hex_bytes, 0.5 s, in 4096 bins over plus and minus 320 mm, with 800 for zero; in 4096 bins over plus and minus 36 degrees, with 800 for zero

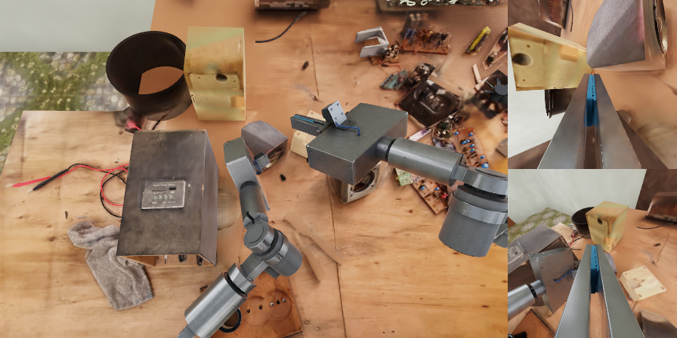R 81 495 302, -65 50 57, 73 17 67, 0. L -34 677 338, -13 57 81, 33 80 -51, 0. Base. Camera 803, -1 92 39, 100 1 0

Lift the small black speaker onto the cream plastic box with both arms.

7F780780E7F17E3803FFF7CD8618247D97CF827FFF800800800
